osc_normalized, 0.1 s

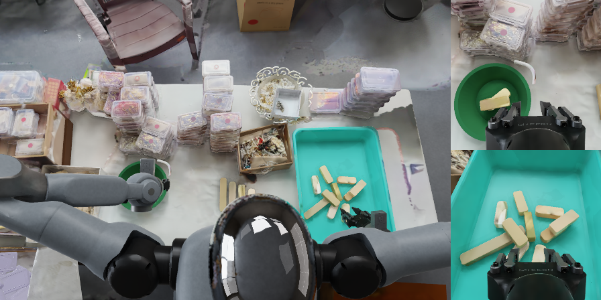R 213 -436 81, 56 7 -83, 11 -99 -1, 44. L 292 268 171, 34 0 -94, 0 -100 -1, 35. Camera -19 49 1329, 35 -1 -94, 0 -100 1

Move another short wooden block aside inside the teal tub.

[0.013, 0.023, 0.006, 0.001, 0.014, 0.107, 0.12, 0.000, 0.000, 0.000, 0.000, 0.000, 0.000, 0.34]
